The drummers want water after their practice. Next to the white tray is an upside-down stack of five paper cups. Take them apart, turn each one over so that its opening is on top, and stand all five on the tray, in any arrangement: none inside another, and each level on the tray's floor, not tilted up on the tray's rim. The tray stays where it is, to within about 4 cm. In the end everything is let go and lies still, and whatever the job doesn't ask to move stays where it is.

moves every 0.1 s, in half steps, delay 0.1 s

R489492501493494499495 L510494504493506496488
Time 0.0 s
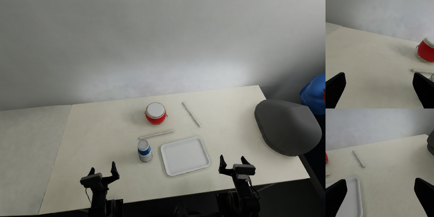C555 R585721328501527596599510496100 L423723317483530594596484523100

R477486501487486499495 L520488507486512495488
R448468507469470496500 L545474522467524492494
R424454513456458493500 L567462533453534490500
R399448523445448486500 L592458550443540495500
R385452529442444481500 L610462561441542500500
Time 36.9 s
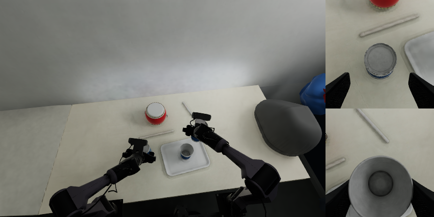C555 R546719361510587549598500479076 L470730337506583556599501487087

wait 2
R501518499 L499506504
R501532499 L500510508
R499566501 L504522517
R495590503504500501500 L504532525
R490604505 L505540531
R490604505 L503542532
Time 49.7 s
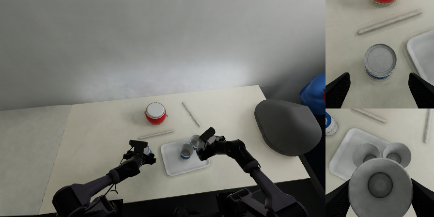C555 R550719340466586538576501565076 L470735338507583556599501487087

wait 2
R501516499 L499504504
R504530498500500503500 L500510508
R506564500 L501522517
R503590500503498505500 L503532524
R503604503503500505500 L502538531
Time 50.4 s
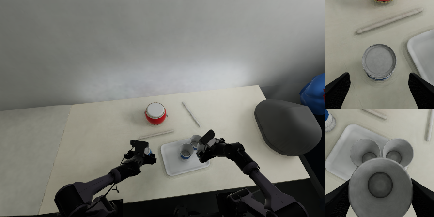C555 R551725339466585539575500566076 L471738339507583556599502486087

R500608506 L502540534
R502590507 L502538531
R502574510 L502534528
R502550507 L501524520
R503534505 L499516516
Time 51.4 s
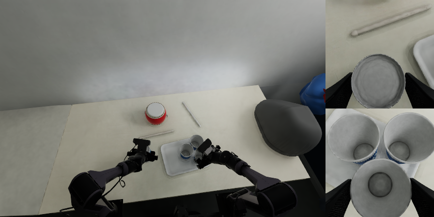C555 R551746340463583541574500567084 L472748345507583556599502485068

R501508499 L496498504500498500488
R501508496494504500500 L496498504500498500488
R500506497 L496498504501498499488
R499498499 L496488504
R497490497496500502500 L495480503
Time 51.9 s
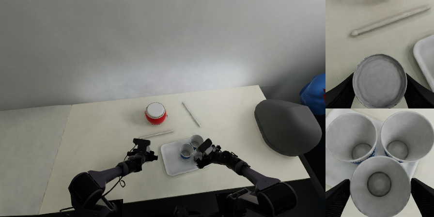C555 R552746340465584541576500565088 L472748345507583556599502485063

R496466499 L495450503
R490442499495500506500 L495420506503496500490
R484428499482510517500 L496388507503494497490
R480424498472520523500 L497370503500492494490
R469422499458534538512 L507378498490488478490
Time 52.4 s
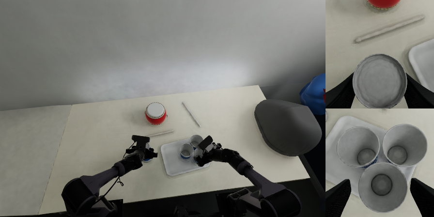C555 R550739340463584540576503565088 L472739346507582556599501486063

R460420499449540545512 L518390495482482463490
R453420498443544551506 L531410495476474443490
R446420500439544556500 L538422496472468432490
R443422500438544557500 L544426499472464424490
R443420500439544559500 L545426500472462421490
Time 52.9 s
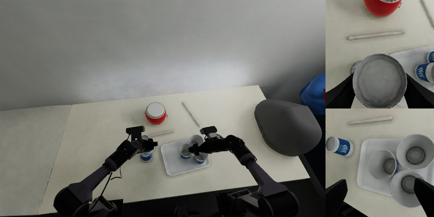C555 R543724341448581527584541536099 L475720346520586548597476502063

R444418503439544559500 L547422502473462419490
R445416504439544559500 L548420503474462421490
R444414506439544559500 L548416503474462421490
R445412507439544559500 L547414504474462421490
R445412507441544560500 L546412509474460418490
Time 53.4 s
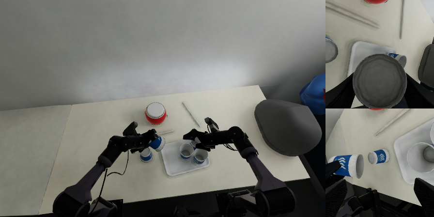C555 R532707342426565520562576483099 L485709345553575539564434539063

R447410509441542560500 L544410510476458416490
R447412509442540558500 L540414512476458419490
R449410508448540555500 L535420509475458424490
R461426508461532543500 L523434510481468440490
R472440507472524534500 L515448508489476455490
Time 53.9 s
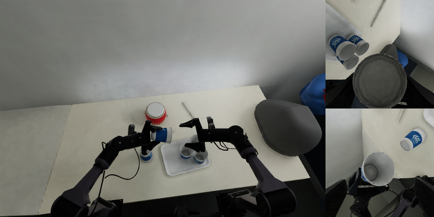C555 R522692343413544524522576439099 L494696346574550545511425565063

R485462505484512521500 L509464502496486475490
R492476503494504513500 L503474500499492486490
R494484500498500509500 L500478500502496491490
R494484500500500506500 L499480499503498494490
R496486502 L500482497504500496490
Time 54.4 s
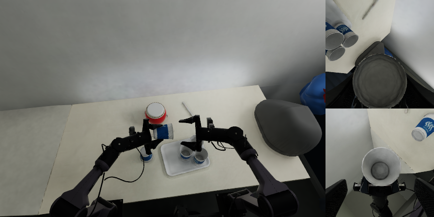C555 R519688344412538527509572431099 L496693347576543549496428569063

R496488499 L499482499
R496488499 L499482499
R496488499 L499482499
R496488499 L499482499
R496488499 L499482499
R497488500 L499482499
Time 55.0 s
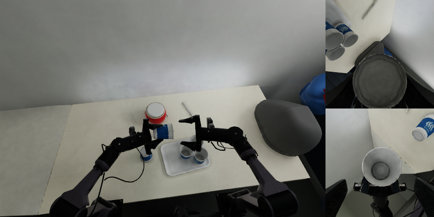C555 R519688344412537528509572431099 L496693347576542549495428569063

R497490500 L499482499
R499494501 L499484499
R500496500 L499486499
R500496500 L499486499
R500496500 L499488499
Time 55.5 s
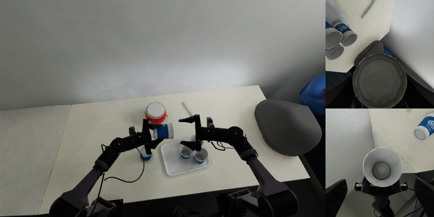C555 R519687345411537528508572431099 L496692347576542549495428569063

R500496500 L500490500
R500496500 L500492500
L500492500
L499490501
L499492501
L500492500
L500492500
L499492501
L499492501
R492502500 L500496500
R486506504 L500500500500500500490
R469514510
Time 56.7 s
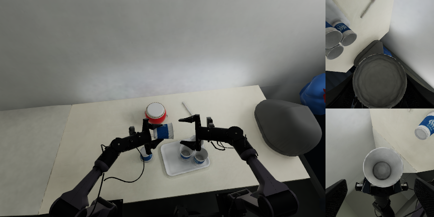C555 R518686344411536528508573432099 L496692347577541550495427568063

R459522519499502501500
R451530528
R448534531
R451532528
R456528525
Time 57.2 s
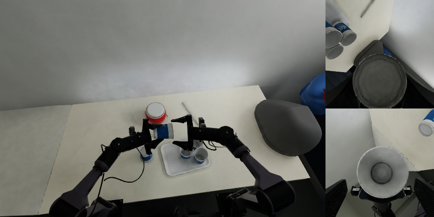C555 R509689346410534526507572431099 L496692347577541550495427569063

R469522520
R478520518
R489516515
R495514512
R499514510501502496472
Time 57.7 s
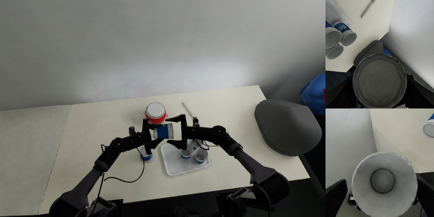C555 R504691348410534527507572431099 L496692347577541550495427569063

R499514510501502496472
R499514510501502496485
R499510510 L503502497
R501510511 L503504497
R501510511 L503504497
R501512511501504496506 L501502496500502500525
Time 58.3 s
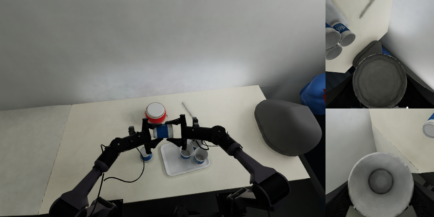C555 R503691348410534527507572431076 L495691347576541551494427568063

R501510511 L501504496499502501525
R505510510 L493504496499502501517
R507510507 L484502497
R516512506501500496500 L464502495
R523512504 L447504493503502503500
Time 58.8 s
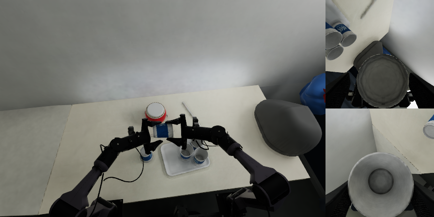C555 R503691348410535528507572431076 L494692347576541550494427569087

R525518499515488492500 L444512487506508514500
R525524490528476487500 L451522483510514522500
R519534479544458481500 L462540482516524539500
R513546474555448474500 L469556480523530553500
R511552472562440472500 L473564482525534562500
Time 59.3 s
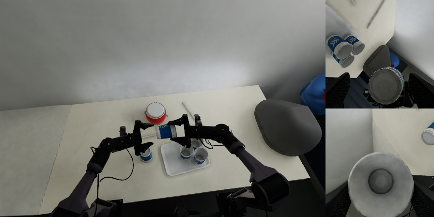C555 R507691348409534523515580442076 L484694346574547548506424565087

R510550474565438472500 L475568483526534567500
R510550480568440472500 L478568486526534567500
R512550484568442472500 L479568487526536567500
R512552489569444471500 L477568493526536567500
R512554495571446469500 L476572494528534568500
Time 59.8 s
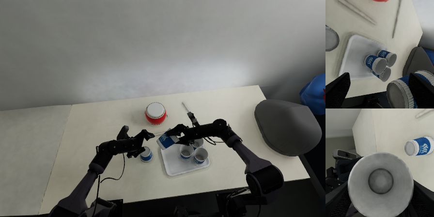C555 R508699343410543503543590493076 L479707341559569541553428545087

R511552494571444469500 L476572494528534568500
R509552490569442468500 L476570494528532565500
R507550480566438468500 L479564497526530561500
R508550473566436468500 L481560497526530558500
R509548465562434470500 L481556497524530557500
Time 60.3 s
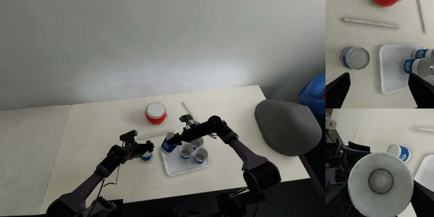C555 R510706342421561495549567556076 L474721338531584544591460513087

R512548460562432470500 L483556498524528554500
R515546460561430471500 L484556499523526550500
R516542461561430471500 L489558501522524544500
R515540471562436472500 L496562502517518532500
R514538478562440475500 L500564503512512519500
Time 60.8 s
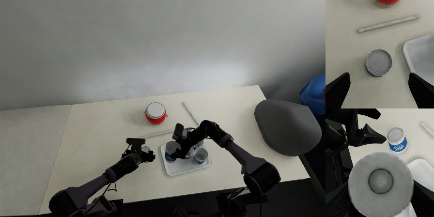C555 R511714333438578489520530593076 L470732337509584553600495492087

R512532489551454482500 L504554501506508508500
R511528497540468485500 L507542498
R509520502524482492500 L508526497
R507514504514492494500 L507514498
R506510505507496495500 L507508498
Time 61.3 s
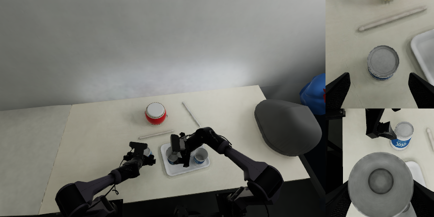C555 R512717329448585495496503600076 L469740338506582557599502488087

R505510507505498497500 L505508497
R505510507 L505508497
R505510507 L505506497
R505510507 L505508497
R505508507 L504508498
